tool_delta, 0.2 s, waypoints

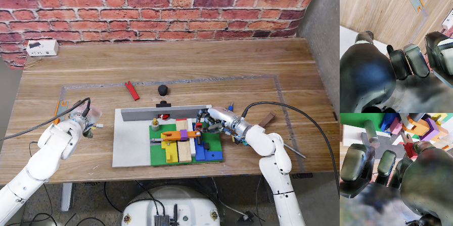R 111 989 491, -85 52 -6, 8 3 -100, 8, tips 44 -151 235, 44 -167 234, 32 -140 150, 53 -143 142, 67 -149 120. L -286 919 447, -19 98 3, 8 -2 100, 39, tips -9 142 239, -8 191 237, 4 149 142, 22 154 132, 41 162 118. Camera 1123, 0 88 48, 100 0 0

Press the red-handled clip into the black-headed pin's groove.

R501499499500500500492t500500500i500500500 L500500500500500500502t500500500r500500500
